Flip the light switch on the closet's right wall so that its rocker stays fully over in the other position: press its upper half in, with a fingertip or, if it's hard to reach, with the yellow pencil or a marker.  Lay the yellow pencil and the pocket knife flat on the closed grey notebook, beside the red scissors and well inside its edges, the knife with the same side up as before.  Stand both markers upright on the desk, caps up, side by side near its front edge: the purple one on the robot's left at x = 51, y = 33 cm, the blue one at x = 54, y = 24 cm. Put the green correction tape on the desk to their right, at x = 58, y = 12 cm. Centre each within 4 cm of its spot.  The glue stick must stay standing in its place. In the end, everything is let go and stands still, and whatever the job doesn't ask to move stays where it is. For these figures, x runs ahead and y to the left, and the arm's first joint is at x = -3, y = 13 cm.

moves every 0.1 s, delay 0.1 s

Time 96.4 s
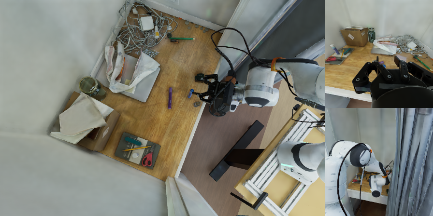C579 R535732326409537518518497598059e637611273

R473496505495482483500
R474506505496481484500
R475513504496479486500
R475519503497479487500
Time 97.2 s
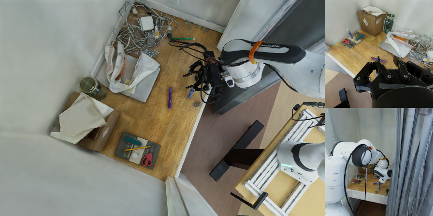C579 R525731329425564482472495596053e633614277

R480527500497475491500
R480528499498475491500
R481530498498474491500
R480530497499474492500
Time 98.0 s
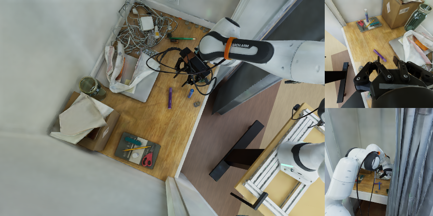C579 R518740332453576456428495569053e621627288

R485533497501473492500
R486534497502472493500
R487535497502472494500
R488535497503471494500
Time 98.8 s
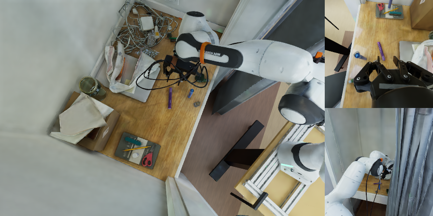C579 R512750334483585450404497527053e609647295

R497524494500486496500
R498522493500486496500
R499522492500484496500
R499521491500487496500
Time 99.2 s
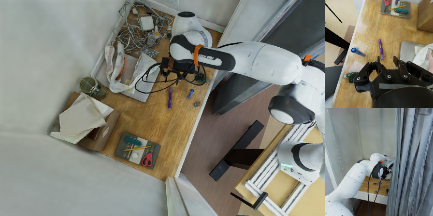C579 R511752335490586451401497516053e605655296

R499521491499489496500
R500521490499490496500
R502518490498491496500
R503517490498493497500
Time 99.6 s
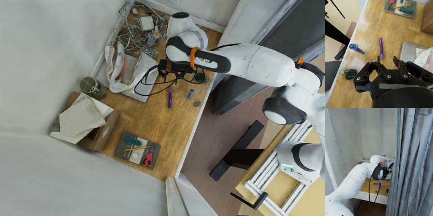C579 R510754336493587452400497508053e604659296

R504515489498495497500
R505515489498496496500
R505514488498496496500
R503513489498497497500
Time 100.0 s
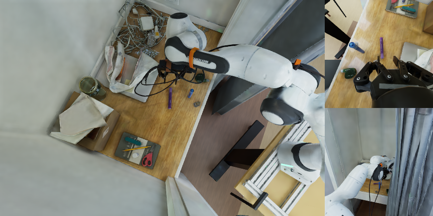C579 R510756335496587451400499506053e603662296

R501510492499498498500
R501505496
hold
R501496501
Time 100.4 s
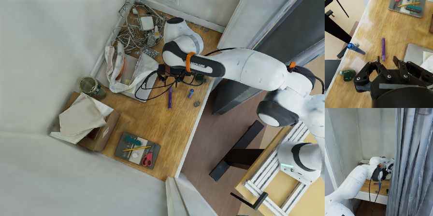C579 R511759333499587451400501504053e601664295

R500495501
R500496500
R500497499
R500498498
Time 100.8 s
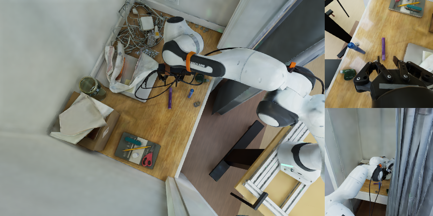C579 R511758333499587451400501504053e601664295

R500498498
R500498498
R501499498
R501499498
R501499498
R501499498
R501499498
R501504496
R501508493
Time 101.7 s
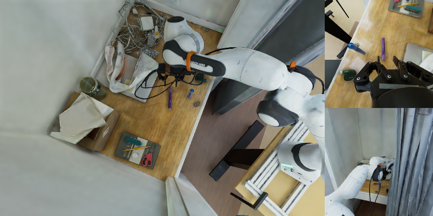C579 R511758333499587450400501504053e601664295

R500519487
R498529482
R496535481
R496537480
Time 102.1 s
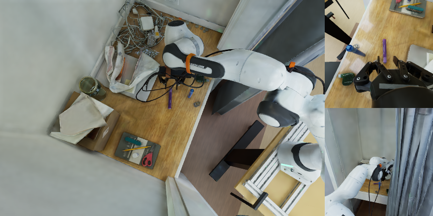C579 R512764329499586448400501504053e601663295

R496532484
R496527488
R495519494
R495514498
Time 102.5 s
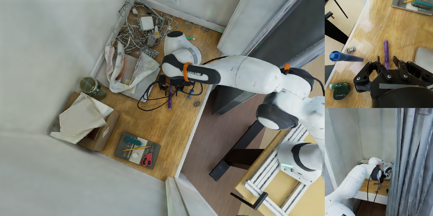C579 R512772323500586448400502504053e600663293

R494509501
R494507503
R494506503
R494505503
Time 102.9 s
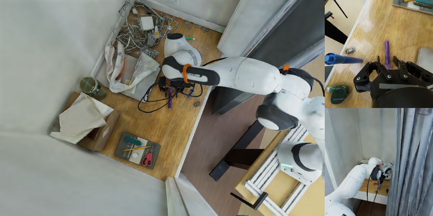C579 R512773322500586448400502504053e599663293

R494505503502501502460
R495505502502500501460
R497504501501500501460
R498503501501500500461
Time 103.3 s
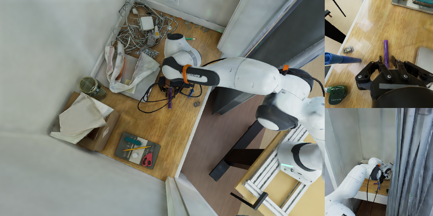C579 R511773323498586450400500504030e599663292

R499503502500500500471
R500502502500500500481
R500502502500500500484
R500502502500500500484
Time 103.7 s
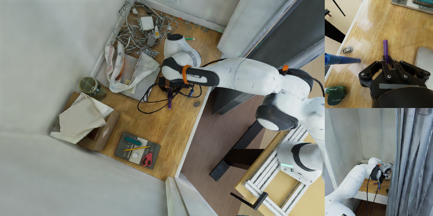C579 R510774323498586450400500504017e599663292

R500502502500500500484
R500502502
R500502502
R500502502
R500502501
R500500501
R500497501
R500487501
R501477500
R500464499
R501453496
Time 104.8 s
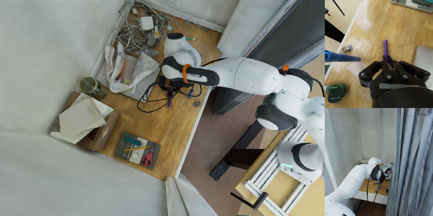C579 R510773325497587451400499505017e599663292

R502452494
R504456492
R505467492
R507478491498501497490
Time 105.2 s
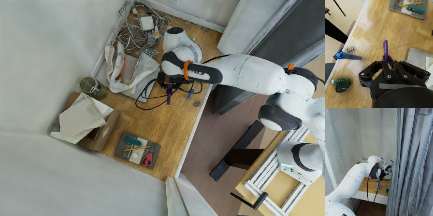C579 R509764326497587451400498503017e600660292

R507485490498501497490
R507488490498502497490
R507488490498502497490
R507488491498502497490
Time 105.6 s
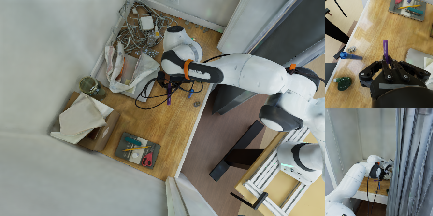C579 R509762325497587451400498503017e600658291

R506488492
R504490494
R503493496
R502497498
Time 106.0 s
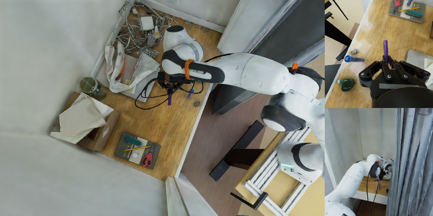C579 R510759324498586450400500504017e601656291

hold
R500503501
R499503501
R498502501
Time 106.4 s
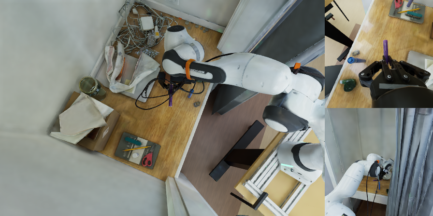C579 R511759323499586449400501505017e601655290

R497502502
R497502502
R497502502
R497502502
R497502502
R499500500502499500490
R500499498503498498490
R505495492507496494490
R509491486511494491490
R516486481517492486490
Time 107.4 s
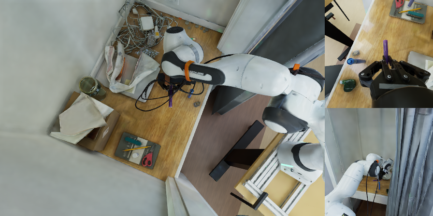C579 R511759321502588452400504502017e600653287

R522482475520491484490
R525479474523492484490
R527479475524492485490
R529481478526493487490
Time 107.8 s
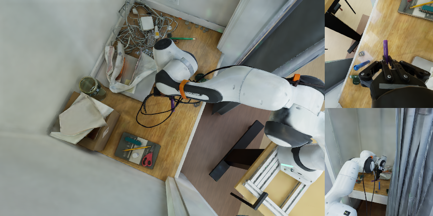C579 R514755314519594471402519496017e597647277

R530483480526493489490
R529485482527494492490
R529486483527494494490
R527488485528495496490
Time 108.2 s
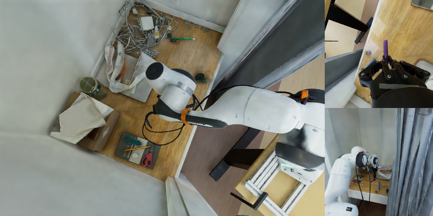C579 R518751309529596494404528496017e598638265

R526488486528495498490
R524490487528495500490
R522490488528495501490
R520492490528495503490
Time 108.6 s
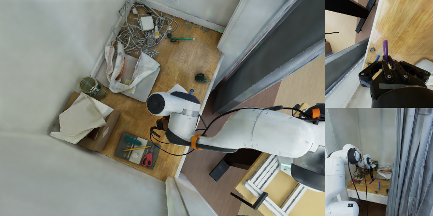C579 R522749305531592523405532501017e601631253

R518493491527495504490
R516494492527494505490
R515495493526494506490
R513496494526494508490
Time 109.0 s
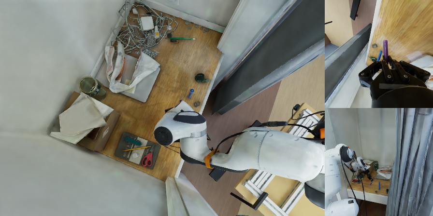C579 R526747302527581552404527507017e605626241

R511498494525493510490
R510499495524493511490
R509500496524492512490
R507503497522492512490
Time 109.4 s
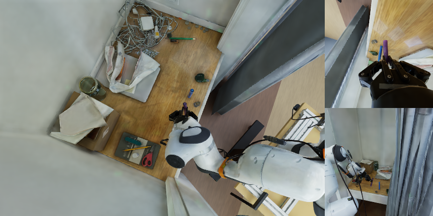C579 R529747301516567573402515509017e607626232

R505506498521492512490e501506475
R502514499517493510490e495512479
R500519500513494508490
R497522501508495504490
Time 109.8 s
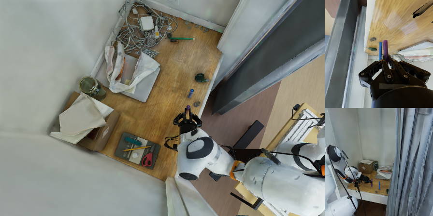C579 R531749300507555583400504507017e607627226

R495521502505495502490
R494518501503495501490
R492514501502496500490
R491512500501496500490
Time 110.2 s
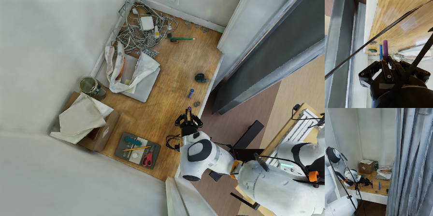C579 R533755300505551586400500506017e605631223

R490510499501496500490
R491511499501496500490
R491512499500496500490
R492511499500496500490
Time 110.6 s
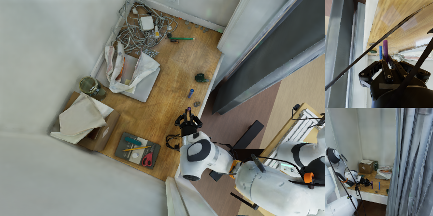C579 R533757301505550586400500506017e604633222

R492509499500496500490
R492507499500496499490
R492505499500496499490
R492505499500496499490
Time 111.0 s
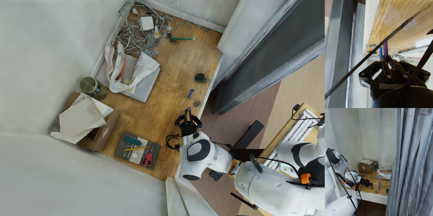C579 R533758301505550586400500506017e603634221

R492504499500496499490
R493504499500497499490
R495504500
R497503500
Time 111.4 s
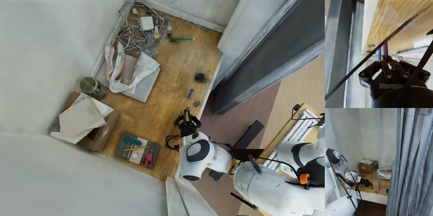C579 R531759300502550587400500503017e602634221

R499503500
R500503499
R501503499
R502502498
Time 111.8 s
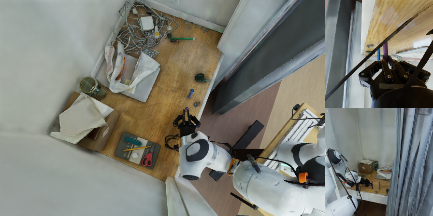C579 R530759301502550587400500502017e602635222

R502502498
R502502498
R502502498
R502502498
R502502498
R502502498500500500526
R502502498500500500526
R502502498500500500526
R501499500500500500517
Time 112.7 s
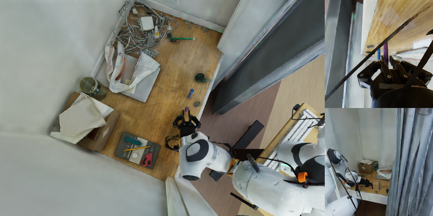C579 R530760300502550586400501502035e602635222

R500496502501500501508
R499495502
R499495502
R499495502
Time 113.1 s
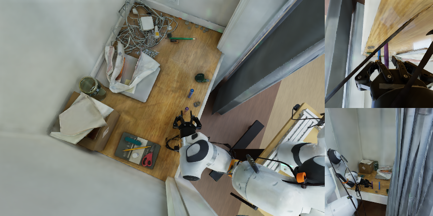C579 R531760300502550586400501502043e602635222

R499495502
R500496500
R500497499
R500499498
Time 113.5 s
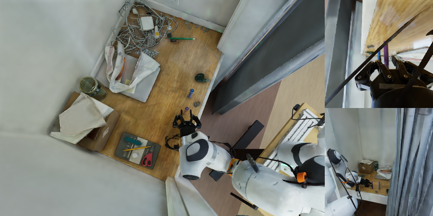C579 R530759301502550587400500502043e602635222

R501497497
R502495497
R502486497499501500511
R503476497499501500511
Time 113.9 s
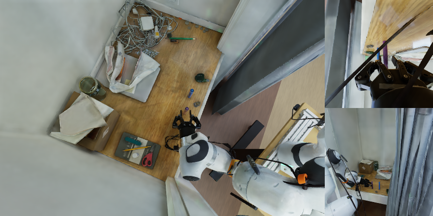C579 R530759300501549587400500501044e602635221

R504460498499501499514
R507447498499501498505
R509441500499501497500
R511441500499501497500
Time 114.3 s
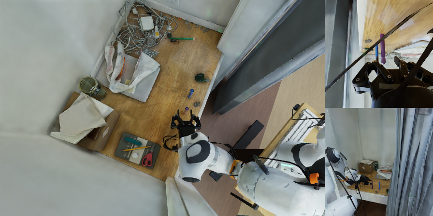C579 R527749300500549587400497502059e606630222

R512453501499500496500
R513466500499500496500
R513481500499500496500
R511490499500500496500
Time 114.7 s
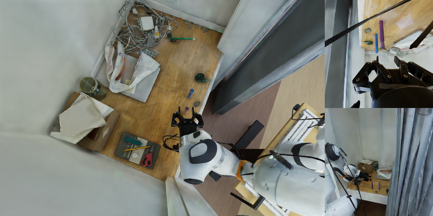C579 R528735300500550587400497502059e613621226

R510495500500500496500
R508497500501500496500
R507497500501500496500
R506496500501500496500
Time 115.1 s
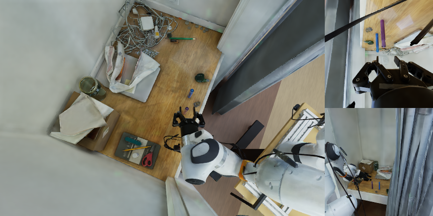C579 R529735300501550587400498502059e615620227

R505496500
R504497500
R503498499
R502499499
